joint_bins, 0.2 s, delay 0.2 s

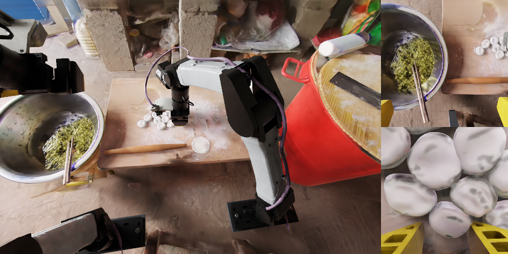R joints 31 131 99 -58 1 -53, 370 -12 12, -1 -1 -100, 99 -11 -1, 38. L joints 12 77 97 -84 6 11, 273 272 314, 44 -1 -90, 1 -100 1, 94. Camera -10 39 601, 49 -13 -86, -13 -99 7

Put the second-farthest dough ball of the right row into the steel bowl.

128 128 128 128 128 128 102 128 128 128 128 128 128 255
